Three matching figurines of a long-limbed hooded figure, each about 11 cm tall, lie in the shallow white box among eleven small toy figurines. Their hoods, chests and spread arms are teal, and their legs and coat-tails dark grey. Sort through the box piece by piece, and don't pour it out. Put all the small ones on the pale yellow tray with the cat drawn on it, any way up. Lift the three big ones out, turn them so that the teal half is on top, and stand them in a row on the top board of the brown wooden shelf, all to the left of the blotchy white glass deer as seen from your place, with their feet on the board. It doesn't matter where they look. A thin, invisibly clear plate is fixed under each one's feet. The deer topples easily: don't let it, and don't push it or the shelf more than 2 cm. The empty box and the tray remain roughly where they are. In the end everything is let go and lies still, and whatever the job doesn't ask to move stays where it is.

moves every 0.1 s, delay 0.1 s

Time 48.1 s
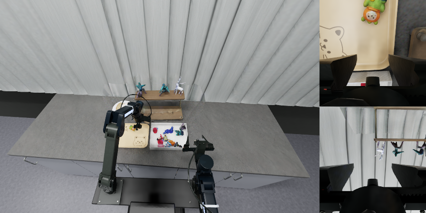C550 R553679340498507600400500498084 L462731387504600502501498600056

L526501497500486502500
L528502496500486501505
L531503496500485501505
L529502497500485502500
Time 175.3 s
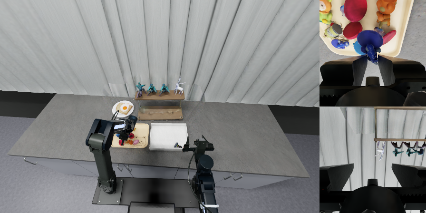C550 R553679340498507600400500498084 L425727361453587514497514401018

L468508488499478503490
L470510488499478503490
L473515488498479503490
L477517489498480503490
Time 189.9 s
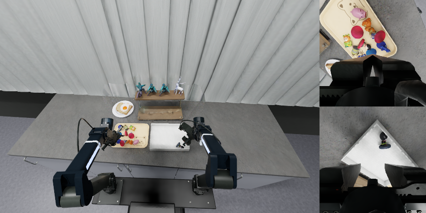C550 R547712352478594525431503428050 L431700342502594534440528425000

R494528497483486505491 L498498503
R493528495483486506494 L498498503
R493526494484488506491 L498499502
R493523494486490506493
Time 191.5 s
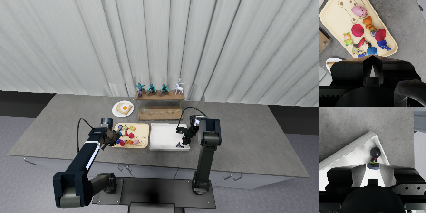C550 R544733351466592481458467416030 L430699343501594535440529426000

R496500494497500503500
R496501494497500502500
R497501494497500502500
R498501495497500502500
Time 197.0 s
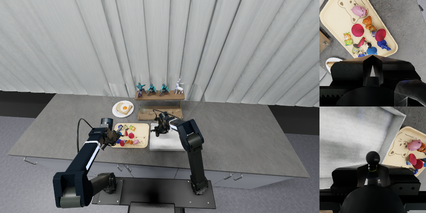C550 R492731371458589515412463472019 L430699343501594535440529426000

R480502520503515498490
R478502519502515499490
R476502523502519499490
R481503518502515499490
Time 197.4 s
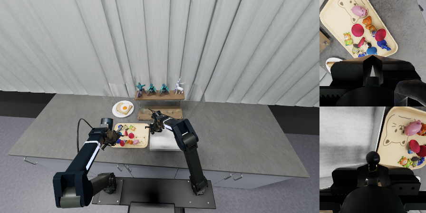C550 R482731378463590524407464490019 L430699343501594535440529426000

R480503518502516498490
R476504524502519498490
R482504518502515498490
R485509513501516498490
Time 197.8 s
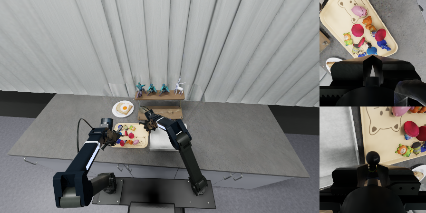C550 R472731382467590530407464506019 L430699343501594535440529426000

R487513516501519498490
R489512514502515498490
R495514509502508498490
R499515509503504498490
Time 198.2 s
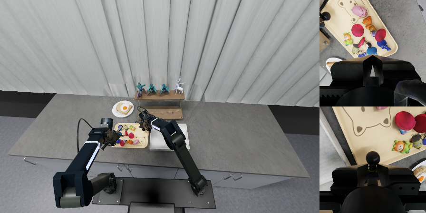C550 R468735385473590533409465521019 L430699343501594535440529426000

R499516509503503498490
R498513509503502498490
R497510509504501498490
R498509509504501499490
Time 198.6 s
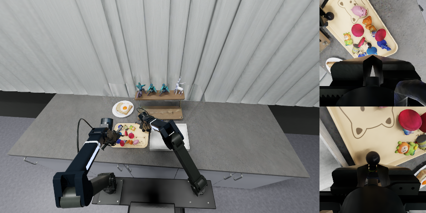C550 R467740386474591533409466522019 L430699343501594535440529426000

R498510508504501499490
R498510508504501498490
R498509508503501498490
R499506507503502498514
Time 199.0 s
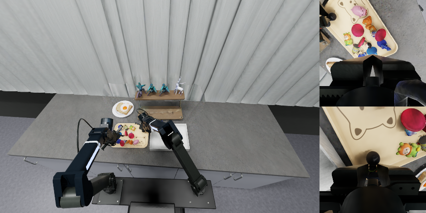C550 R466742386474591533409466522019 L430699343501594535440529426000

R501504506503502499513
R502504505503501498510
R502504505503501498500
R502503505503501498500
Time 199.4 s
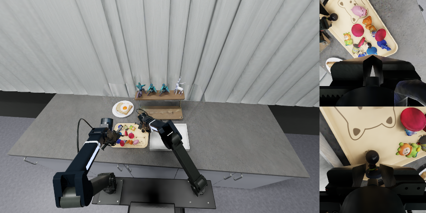C550 R466743387474590533409465522030 L430699343501594535440529426000

R502503505503501498500
R501503504
R500502502
hold
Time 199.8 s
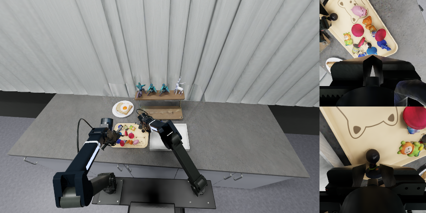C550 R467744387475590535408466522030 L430699343501594535440529426000

hold
hold
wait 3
R503487497
R506474493
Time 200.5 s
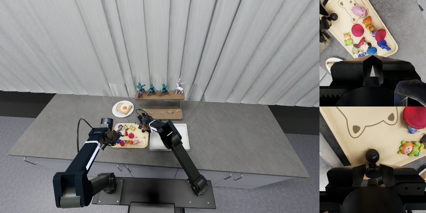C550 R467743387476590536408467522030 L430699343501594535440529426000

R515459489
R521450489
R529452489
R533457487
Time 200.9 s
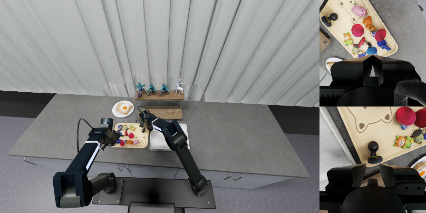C550 R474726384476590537409466523030 L430699343501594535440529426000

R521475490
R507490495
R499499496
R499499496
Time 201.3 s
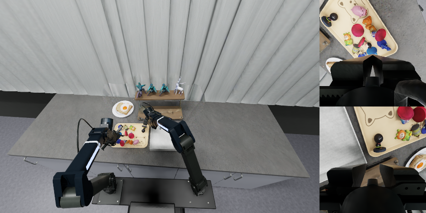C550 R479720383476590537409466523030 L430699343501594535440529426000

R499499497
R499499497
R500499498
hold
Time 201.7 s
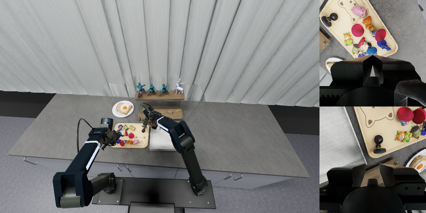C550 R479720382476590536408466522030 L430699343501594535440529426000

R500498500
R500498500
hold
hold
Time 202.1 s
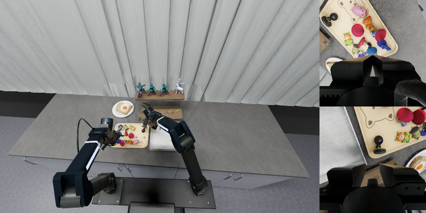C550 R479720382475590536408466522030 L430699343501594535440529426000

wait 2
L500500500500500500540
L500500500500500500540
L500500500500500500539
L500500500500500500520
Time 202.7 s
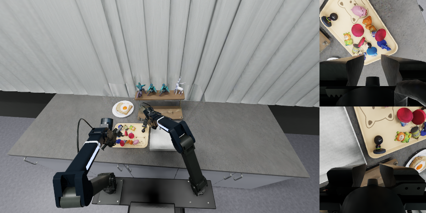C550 R479720382475590536408466522030 L430699343501594535440529426042

L500500500500500500507
hold
hold
hold
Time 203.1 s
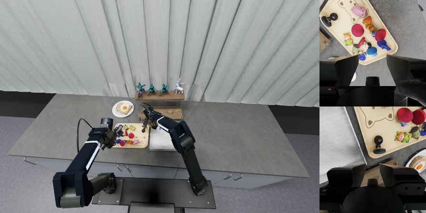C550 R479720382475590536408466522030 L430699343501594535440529426048

hold
hold
hold
hold
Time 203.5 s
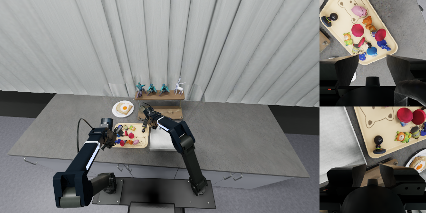C550 R479720382475590536408466522030 L430699343501594535440529426048

hold
hold
hold
hold
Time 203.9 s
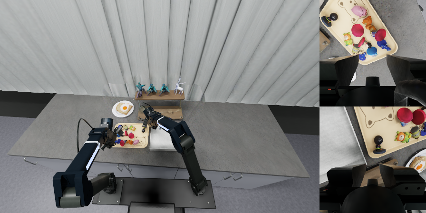C550 R479720382475590536408466522030 L430699343501594535440529426048

hold
hold
hold
hold
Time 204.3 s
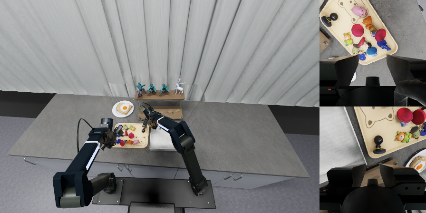C550 R479720382475590536408466522030 L430699343501594535440529426048

done
